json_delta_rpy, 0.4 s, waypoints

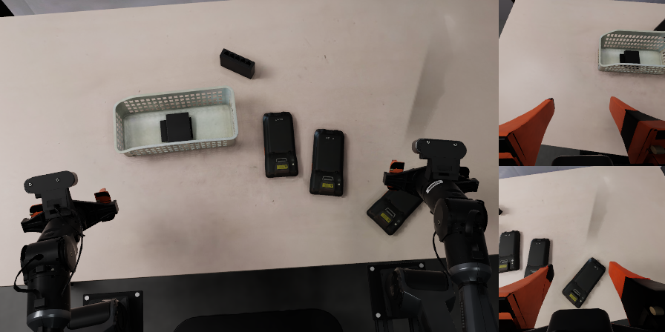R 220 -335 165, 55 -10 -83, -18 -98 0, 90. L 222 318 168, 57 6 -82, 10 -100 0, 89. Camera 2 17 1105, 26 -3 -96, -10 -99 0

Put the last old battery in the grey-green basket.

{"done": true}
